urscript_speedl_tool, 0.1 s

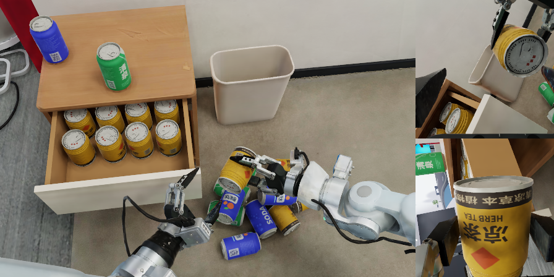R 67 772 378, -84 33 44, 26 94 -20, 65. L 4 727 314, 54 15 83, 51 72 -46, 95. Camera 1193, 0 86 51, 100 0 0

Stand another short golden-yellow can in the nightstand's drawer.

speedl(in_tool([0.005, -0.032, 0.004, 0.08, 0.05, 0.12]), a=5) # right
rq_move(196) # right
speedl(in_tool([0.006, 0.014, 0.002, 0.12, 0.04, -0.07]), a=5) # left
rq_move(15) # left
